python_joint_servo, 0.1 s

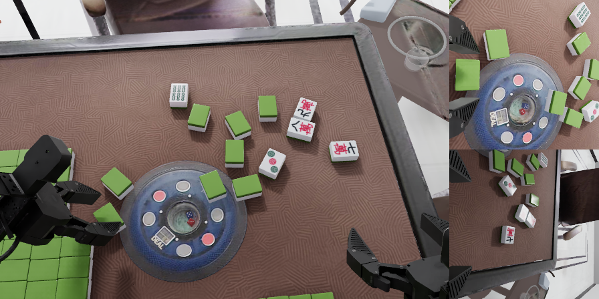R joints 33 -26 -17 -160 -57 62 -29, 369 -229 122, 80 13 -58, 15 -99 -1, 108. L joints -28 63 -29 -122 37 66 -36, 440 217 54, 28 -42 -87, -83 -56 0, 63. Camera 161 28 752, 49 -3 -87, -7 -100 0
right.servo_j([0.568, -0.453, -0.297, -2.792, -0.995, 1.087, -0.509])
right.gripper.move(0.108)
left.servo_j([-0.482, 1.103, -0.498, -2.123, 0.647, 1.159, -0.621])
left.gripper.move(0.063)

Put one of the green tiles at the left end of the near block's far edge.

left.servo_j([-0.469, 1.096, -0.530, -2.086, 0.611, 1.104, -0.627])
